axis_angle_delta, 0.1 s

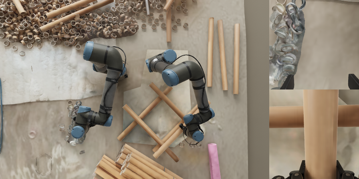R -625 -186 122, 1 1 -100, -87 -49 -1, 46. L -365 560 262, 0 0 -100, 4 -100 0, 87. Camera -211 247 1663, 1 -7 -100, -25 -96 7

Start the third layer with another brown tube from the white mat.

right position: -0.2 0.1 -0.1; rotation: 0.32 0.95 0.08 0.2; gripper: 0.7
left position: 0.0 0.0 0.0; rotation: 0.22 0.97 -0.02 0.1; gripper: 8.8
